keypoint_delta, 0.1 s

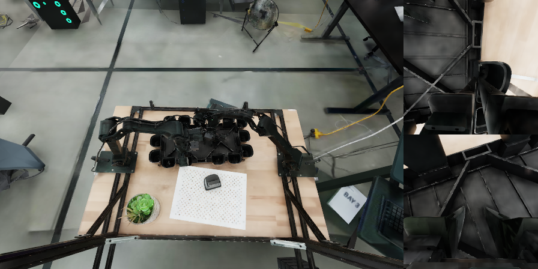R 41 926 383, -16 85 -51, -95 1 32, 36. L -88 855 280, 8 98 -20, 6 -21 -98, 4. Camera 941, 0 90 43, 100 0 0

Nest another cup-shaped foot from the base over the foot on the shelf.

R502510500501499501510502498 L501488500500501504500499495
